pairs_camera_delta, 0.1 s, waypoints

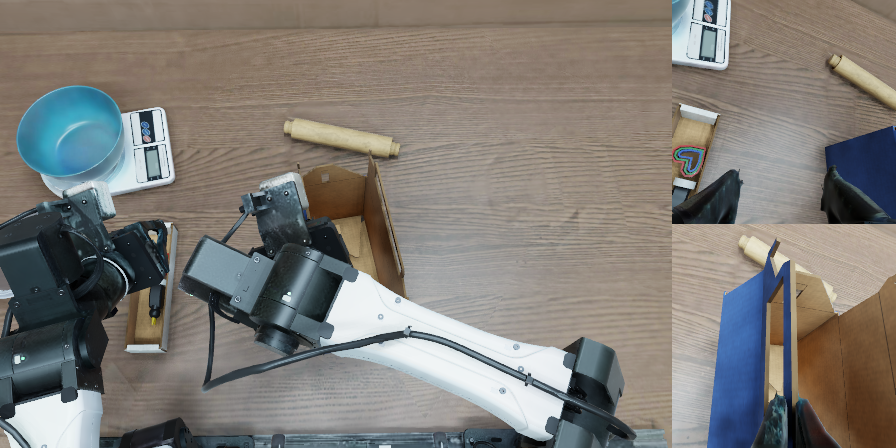R -29 7 692, 10 -42 90, 92 -31 -24, 6. L -237 13 704, 14 -45 88, 91 -30 -30, 36. Camera 900, -1 -36 -93

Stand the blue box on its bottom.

R: position x=-9 y=-3 z=+5 rotation rx=+1.5 ry=+1.4 rz=+0.8 grip=-6 | L: position x=+0 y=+0 z=+1 rotation rx=+0.1 ry=-0.2 rz=+0.1 grip=+1
